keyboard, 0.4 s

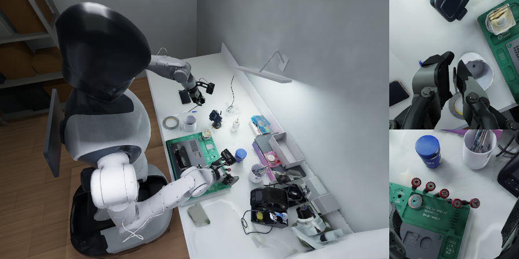R 174 879 381, 70 55 46, 54 1 -84, 121. L 42 880 811, 42 90 -9, -21 0 -98, 3. Camera 1085, 0 82 58, 100 -1 0

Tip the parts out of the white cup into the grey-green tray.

R> a23 f8 w39 i1 q7 l1 L> a9 w36 x3
